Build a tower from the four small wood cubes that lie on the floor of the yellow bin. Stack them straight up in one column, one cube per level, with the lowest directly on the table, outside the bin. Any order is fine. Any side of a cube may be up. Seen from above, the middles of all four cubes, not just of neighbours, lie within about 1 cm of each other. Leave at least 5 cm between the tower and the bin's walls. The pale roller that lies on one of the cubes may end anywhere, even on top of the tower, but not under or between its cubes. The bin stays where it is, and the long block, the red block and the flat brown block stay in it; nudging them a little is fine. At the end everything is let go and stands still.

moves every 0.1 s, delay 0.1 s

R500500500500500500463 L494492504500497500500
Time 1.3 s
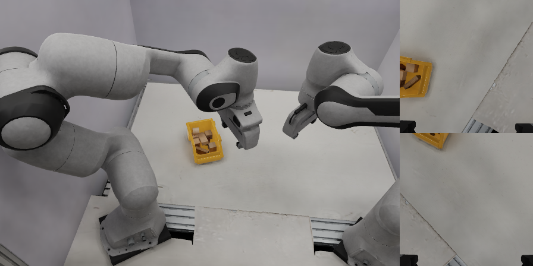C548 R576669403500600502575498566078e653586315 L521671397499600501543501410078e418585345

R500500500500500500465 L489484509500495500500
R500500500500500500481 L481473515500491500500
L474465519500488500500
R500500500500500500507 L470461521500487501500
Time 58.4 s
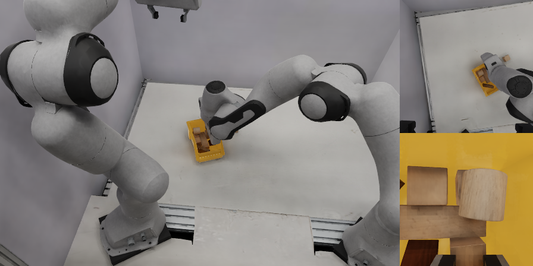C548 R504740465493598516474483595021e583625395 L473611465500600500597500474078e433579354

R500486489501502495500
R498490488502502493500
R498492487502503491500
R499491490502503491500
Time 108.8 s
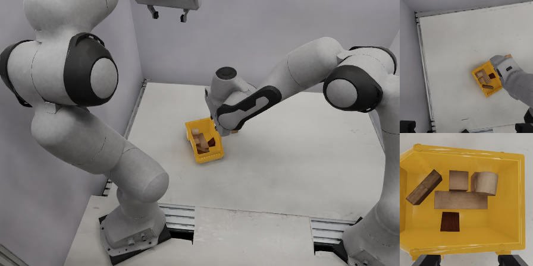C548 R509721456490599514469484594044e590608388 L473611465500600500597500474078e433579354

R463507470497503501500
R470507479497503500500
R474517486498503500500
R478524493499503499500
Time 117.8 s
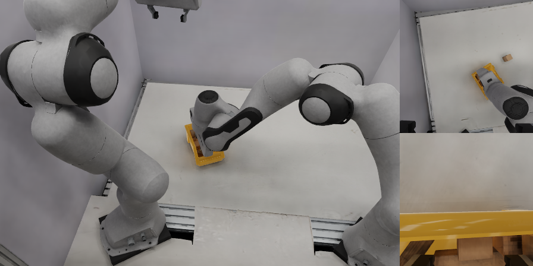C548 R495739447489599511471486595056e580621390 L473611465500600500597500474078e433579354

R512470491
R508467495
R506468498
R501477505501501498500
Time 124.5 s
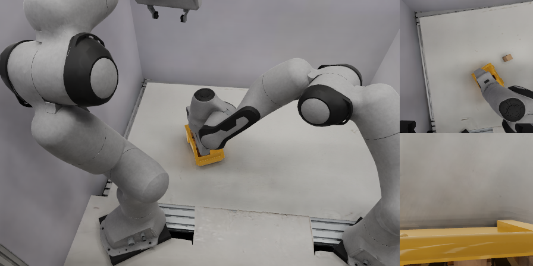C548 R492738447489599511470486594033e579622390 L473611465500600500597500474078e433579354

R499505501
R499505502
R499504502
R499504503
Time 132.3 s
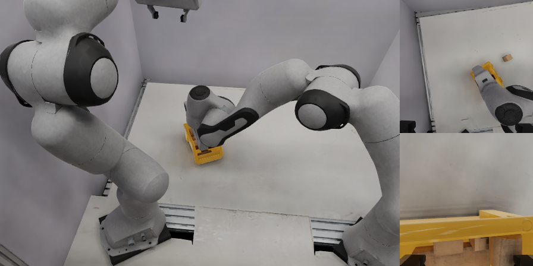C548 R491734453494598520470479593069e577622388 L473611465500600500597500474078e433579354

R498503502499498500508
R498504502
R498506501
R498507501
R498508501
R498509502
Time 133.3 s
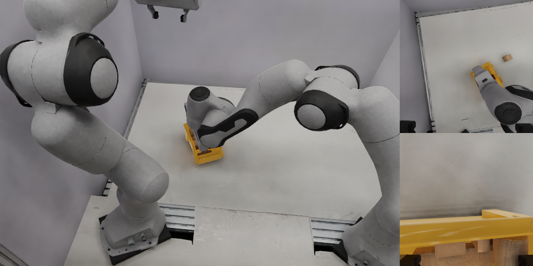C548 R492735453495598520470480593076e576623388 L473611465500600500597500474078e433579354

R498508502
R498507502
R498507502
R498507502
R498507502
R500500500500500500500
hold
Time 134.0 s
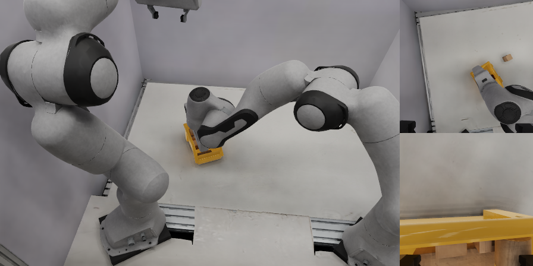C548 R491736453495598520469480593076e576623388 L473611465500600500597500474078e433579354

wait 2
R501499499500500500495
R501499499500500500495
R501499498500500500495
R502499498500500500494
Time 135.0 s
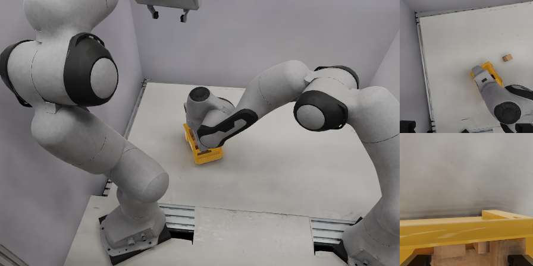C548 R491735453494598520469479593058e576623388 L473611465500600500597500474078e433579354

R503499495500500499494
R504500494499500499494
R504499494499500499494
R504499493499501499494
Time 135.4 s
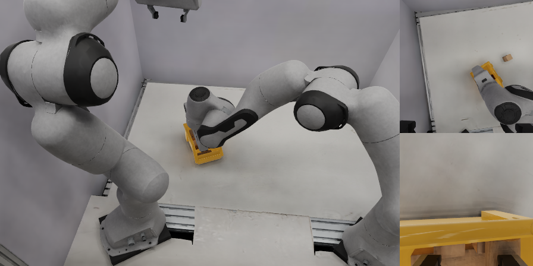C548 R491735453494598520469479593038e576623388 L473611465500600500597500474078e433579354

R504500493499501499494
R504499495499501499494
R504499496499501500494
R503499497499501500494
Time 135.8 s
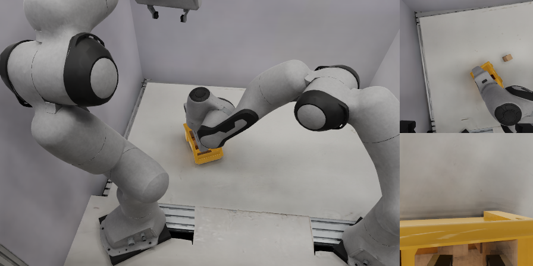C548 R491735452494598520469479593029e576622388 L473611465500600500597500474078e433579354

R505491497500501500494
R506484496500501500495
R506478496500501500494
R504473498500501500494
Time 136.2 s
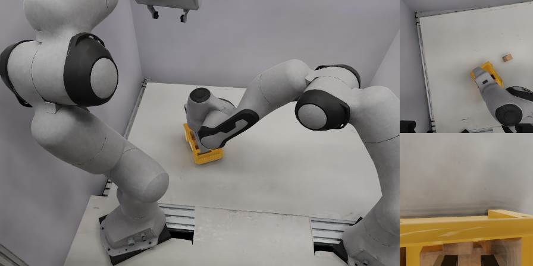C548 R492735451495598520468480593009e577622387 L473611465500600500597500474078e433579354

R500475505500501501496
R496480511500501501495
R497486510499501500496
R495490513
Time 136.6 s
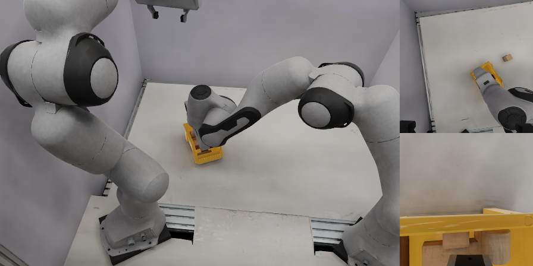C548 R492731452494598521469479593000e578619386 L473611465500600500597500474078e433579354

R493492515
R490492517
R489494516499500501507
R489495515
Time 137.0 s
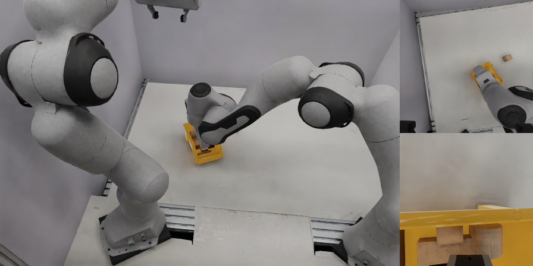C548 R492730454495598521469479593000e578620387 L473611465500600500597500474078e433579354

R490496513
R491496511
R492496510
R492497509
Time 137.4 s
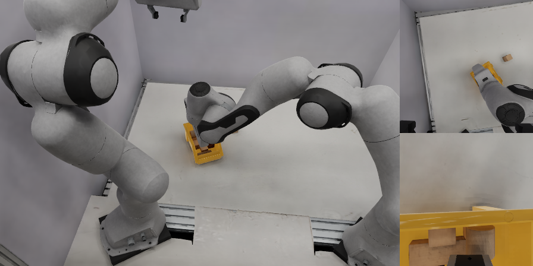C548 R491731455494598521470478593000e577621388 L473611465500600500597500474078e433579354

R493498508
R493499508
R493501508
R493499508
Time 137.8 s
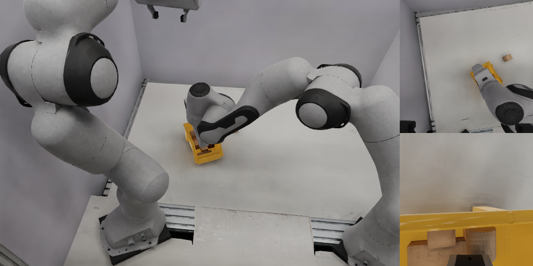C548 R491732455494598521470478593000e577622388 L473611465500600500597500474078e433579354

R493497508
R492495508
R492494508
R492494508
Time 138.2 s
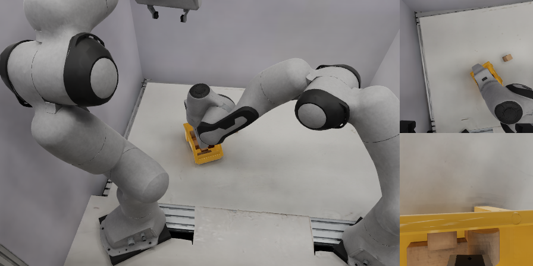C548 R491733455495598521470479593000e577623388 L473611465500600500597500474078e433579354

R492494508
R494495507
R496497505
R498500502
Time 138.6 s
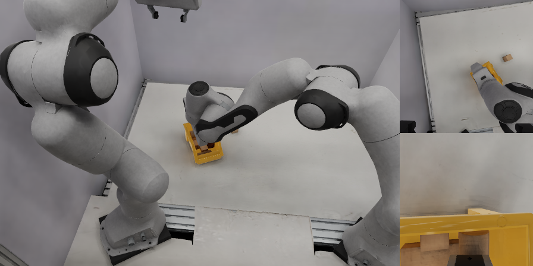C548 R490731457494598521469478593000e577623389 L473611465500600500597500474078e433579354

hold
R499501498
R500501498
hold
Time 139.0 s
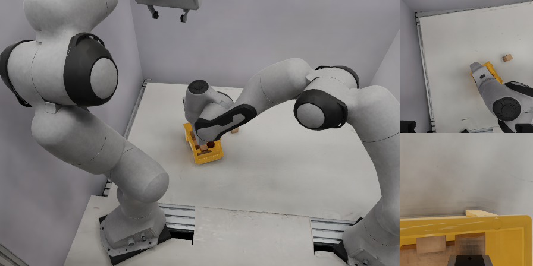C548 R489732457494598520469479593000e577624389 L473611465500600500597500474078e433579354

hold
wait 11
R501499500500500500540
R501499500500500500540
R501499500500500500534
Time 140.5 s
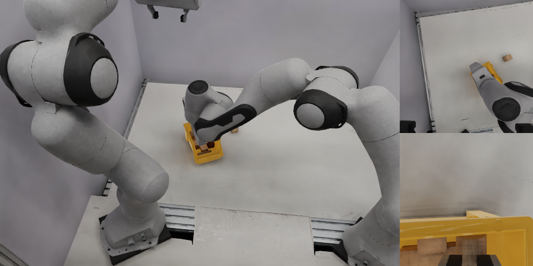C548 R489732457494598520469479593022e577624389 L473611465500600500597500474078e433579354

R501499500500500500513
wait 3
R500501501502499500500
R498504502503499501500
R498505502504499501500
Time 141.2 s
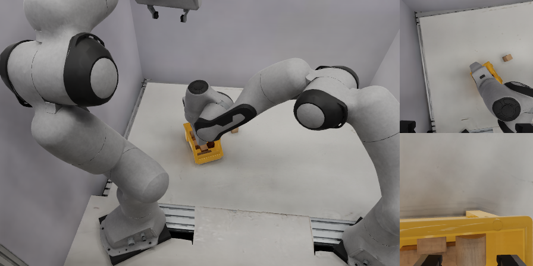C548 R490732458494598520469479593042e577624389 L473611465500600500597500474078e433579354

R497507502505499502500
R496510502505499502500
R495513501505499502500
R495515500504499502500
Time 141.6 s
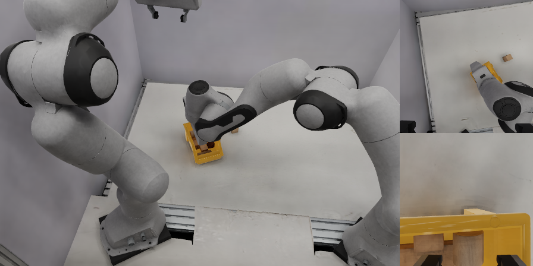C548 R490732458493598521469478593042e577624389 L473611465500600500597500474078e433579354

R495517500504499502500
R496517500504500502500
R496518500504500501500
R496517500504500501500
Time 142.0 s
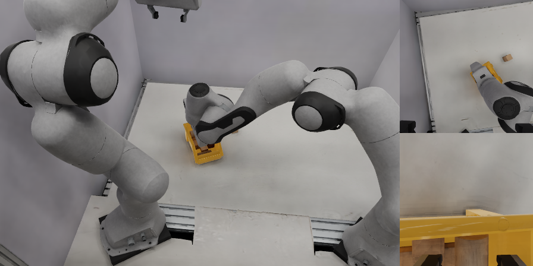C548 R490734458493597521469478592042e576625389 L473611465500600500597500474078e433579354

R495514500504500502500
R494511501504500502500
R494509501504500502500
R495508501504500502500
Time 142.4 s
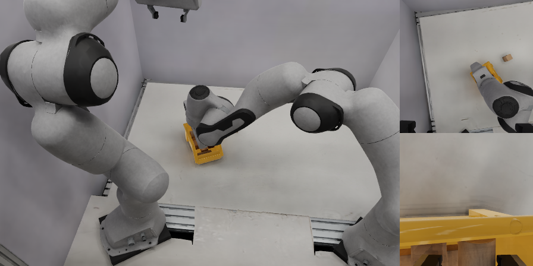C548 R490736458493597521469478592042e575626389 L473611465500600500597500474078e433579354

R494507501504500502500
R495507501504500502500
R496508500
R497506500
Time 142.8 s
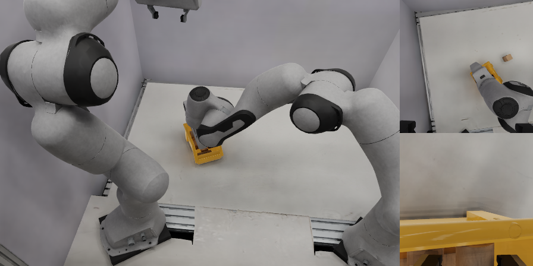C548 R490737458492597523468475592042e575627389 L473611465500600500597500474078e433579354

R498503500
hold
R499498502
R500499502
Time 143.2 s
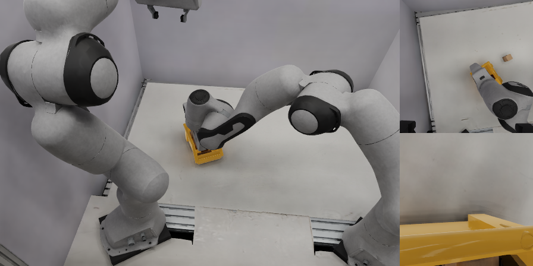C548 R489739458491597525469474591042e574628389 L473611465500600500597500474078e433579354

R500499501
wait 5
R499499501499500500478
R500499500499500499478
R500500500499500499486
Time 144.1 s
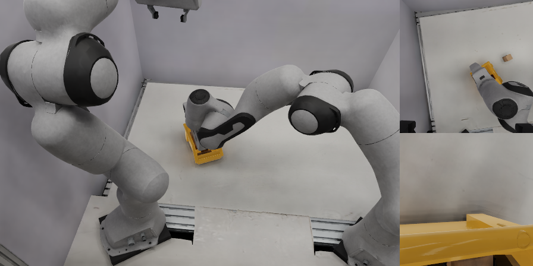C548 R489738458491596525469473591029e574628389 L473611465500600500597500474078e433579354

R500500500499500499492
R501501500499500499492
R501501500499500499492
R505497496
R508492492
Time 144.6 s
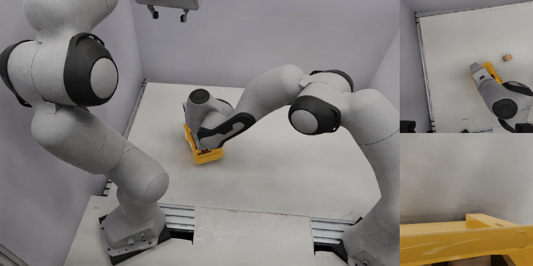C548 R489738458491596525469474591029e575628389 L473611465500600500597500474078e433579354

R512484489
R516476486
R520465483
R522457482
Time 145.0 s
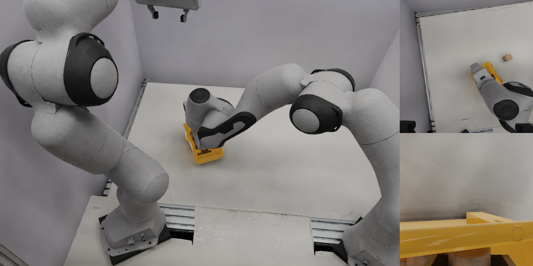C548 R490736458492596525469474591029e575625388 L473611465500600500597500474078e433579354

R526448485
R531443487
R542455491495500498490
R553469492491500497490
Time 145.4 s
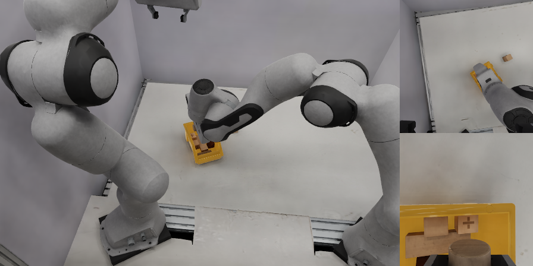C548 R494721457492596526470473591029e581615386 L473611465500600500597500474078e433579354

R558482493489499496490
R561494494487499496490
R560500493487498497490
R550501491488498498490
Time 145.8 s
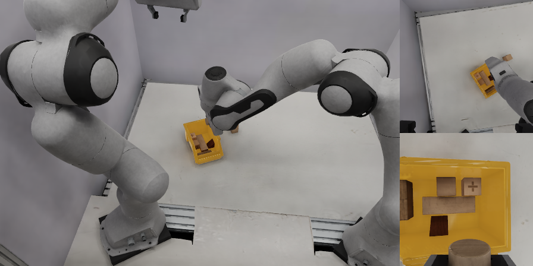C548 R507718459496598518470481594029e588609386 L473611465500600500597500474078e433579354

R545509490490498498490
R541516489491498499490
R533527488493498499490
R526535488495498500490
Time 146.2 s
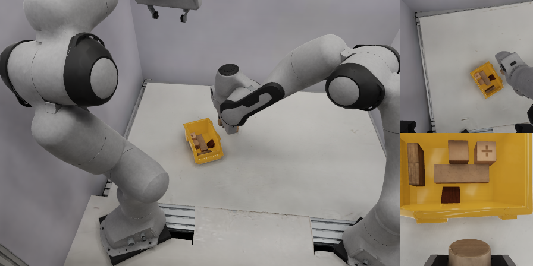C548 R520722460499599510470490595029e593607389 L473611465500600500597500474078e433579354

R516539490497498502490
R507541492498498503490
R503532494499498503490
R502528497500498503490
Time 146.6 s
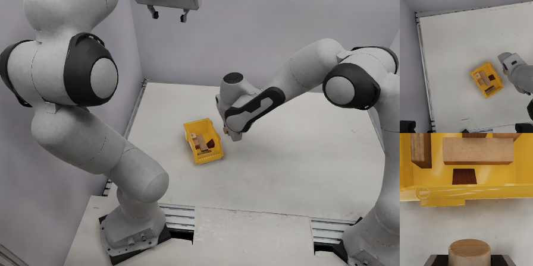C548 R525733457500600506470494595029e593610392 L473611465500600500597500474078e433579354

R501523499501498503490
R501516501502498502490
R500515502502498502490
R500514502502498502490
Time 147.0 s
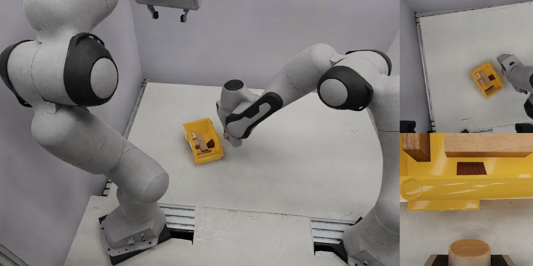C548 R525740456500600505470495595029e591613394 L473611465500600500597500474078e433579354

R499511503502498502490
R498511502502498502490
R498510503502498502490
R498508503502498501490
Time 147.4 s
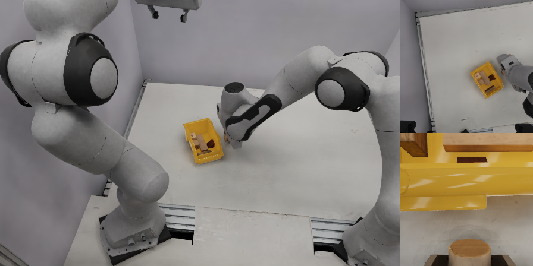C548 R525742456499600505470495595029e591615395 L473611465500600500597500474078e433579354

R499506503502498501490
R499504502502497501490
R499503502502497501490
R499503502502497501490
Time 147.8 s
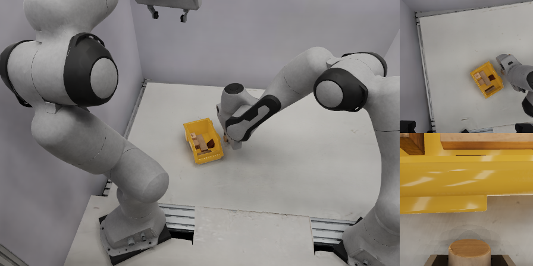C548 R525743456499600504470496595029e591616395 L473611465500600500597500474078e433579354

R499503502502497501490
R499504501502498501490
R499506501
R500507500
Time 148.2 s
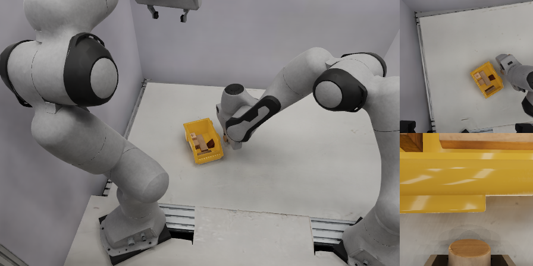C548 R525744457498600506469494595029e590616395 L473611465500600500597500474078e433579354

R500507500
R500506500
R500504500
R499503501
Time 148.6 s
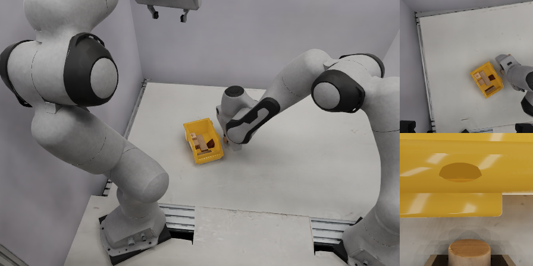C548 R525746457498600506468494595029e590617396 L473611465500600500597500474078e433579354

R499503501
R499502501
R499502501
hold
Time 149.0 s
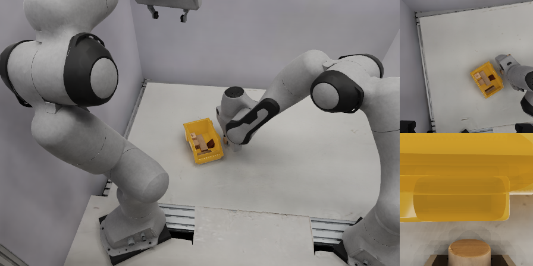C548 R525746457498600506468494595029e589618396 L473611465500600500597500474078e433579354

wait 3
R500501500501500500514
R500501500501500500510
R500501499500500500509
hold
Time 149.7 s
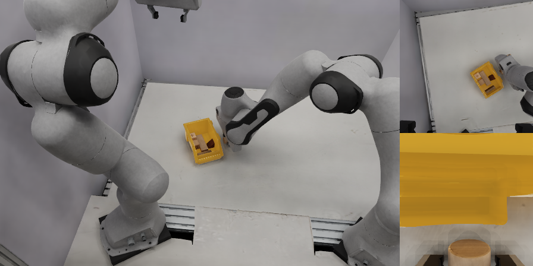C548 R525747457498600507468493594039e589618396 L473611465500600500597500474078e433579354

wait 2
R501497500
R501496499
R502487498
R503478497
R503462497500501501500
R504448496500501501500
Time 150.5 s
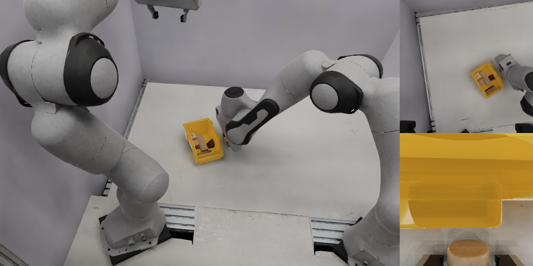C548 R524745458497600508468492594039e590616395 L473611465500600500597500474078e433579354

R498434494500500501500
R493425491499500501500
R482437487499501501500
R473454485
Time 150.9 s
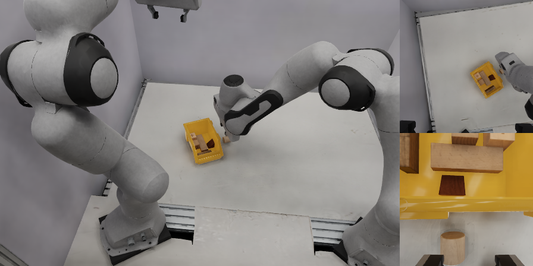C548 R520727460495599512467487593039e592610391 L473611465500600500597500474078e433579354

R466471485497502501500
R459487487497502500500
R454495490497502500500
R456500493497503500500
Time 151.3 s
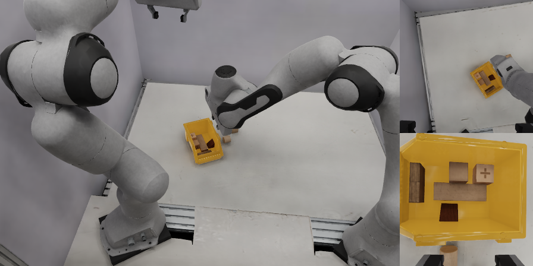C548 R509719457493599514466485593039e590608388 L473611465500600500597500474078e433579354

R455508496497503500500
R455514499498503500500
R467513501498503500500
R473520503498503499500
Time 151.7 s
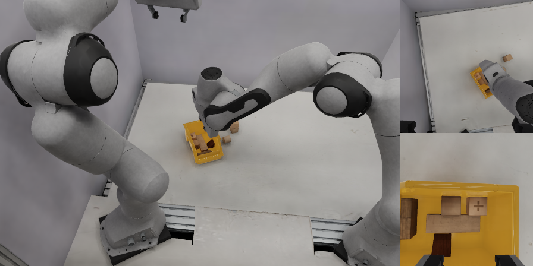C548 R497721456491599514466484593039e585613388 L473611465500600500597500474078e433579354

R480524505498503499500
R487520505498503498500
R490521506498503498500
R493519505498503498500
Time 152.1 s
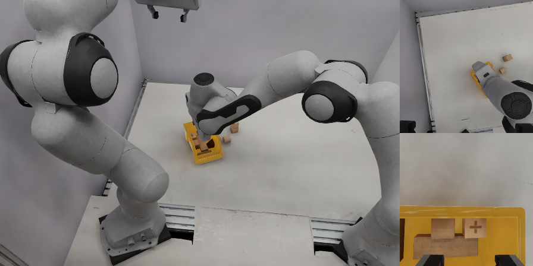C548 R492727456490599513467484593039e581620390 L473611465500600500597500474078e433579354

R495515504499502498500
R496513504499502498500
R497511503499502498500
R497508503
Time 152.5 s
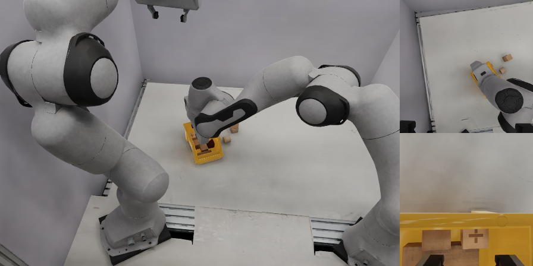C548 R490733457491599512467485593039e579625392 L473611465500600500597500474078e433579354

R498507503
R498506503
R499504502
R499502502
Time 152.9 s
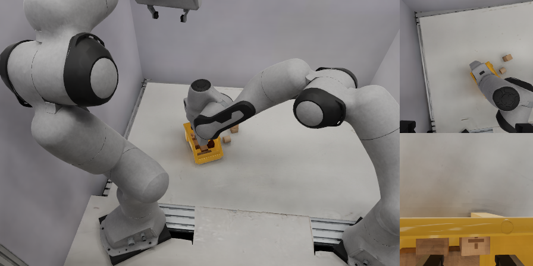C548 R490736458491599512467486593039e578627392 L473611465500600500597500474078e433579354

hold
R500499501
R500498501
R500498501
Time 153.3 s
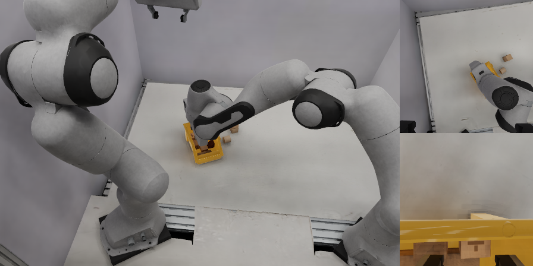C548 R489736458491599512467486593039e578628393 L473611465500600500597500474078e433579354

R500500501
R501502500
R501505500
R501507500
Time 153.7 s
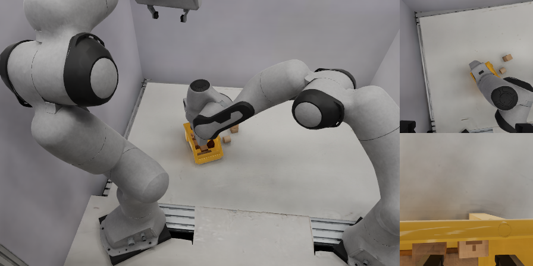C548 R489736458492599512468486594039e577628393 L473611465500600500597500474078e433579354

R501506500
R500504500
hold
hold
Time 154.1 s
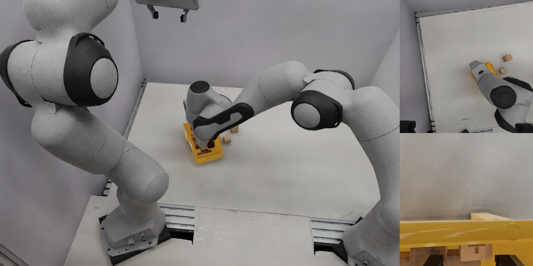C548 R489738458492599512468486594039e577629393 L473611465500600500597500474078e433579354

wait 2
R500501501501501498485
R499502501501501496485
R498503500501501496500
R497504500501500497507
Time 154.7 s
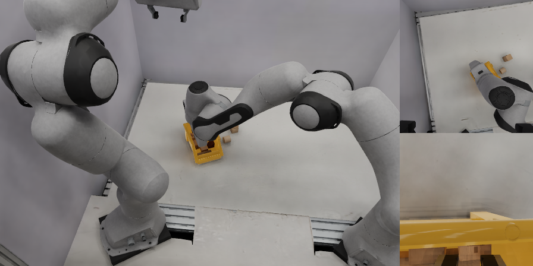C548 R489738458495599513468486594022e576630392 L473611465500600500597500474078e433579354

R498505500
R499506500
R501506501
R501505501
